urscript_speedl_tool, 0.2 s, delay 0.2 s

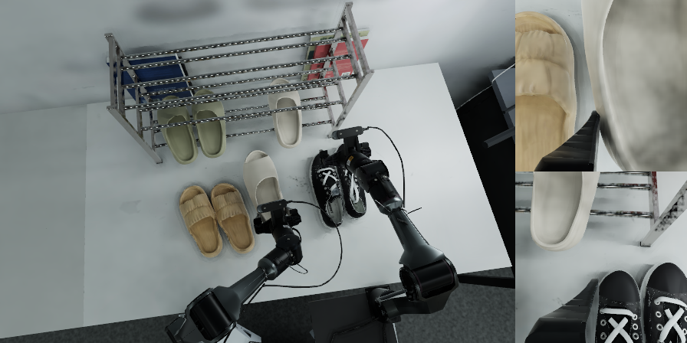R 248 937 335, -13 81 58, 98 1 21, 99. L 46 1027 149, -16 83 54, 97 2 25, 88. Camera 1105, 0 96 27, 100 0 0

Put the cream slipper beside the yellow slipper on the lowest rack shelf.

speedl(in_tool([0.000, 0.000, 0.000, 0.00, 0.00, 0.00]), a=5) # right
rq_move(0) # right
speedl(in_tool([0.072, -0.048, 0.045, -0.13, 0.10, 0.19]), a=5) # left
rq_move(135) # left
